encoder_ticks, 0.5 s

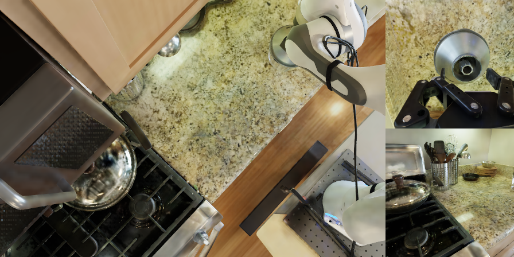R joints -17 1 -5 -127 0 128 -23, 492 -200 173, 0 0 -100, 0 100 0, 78. Camera 403 317 1343, 9 -9 -99, -69 -72 0
1853,2055,1993,607,2050,3504,1786,78

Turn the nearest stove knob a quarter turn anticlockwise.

1968,2060,2123,637,1791,3467,2215,77
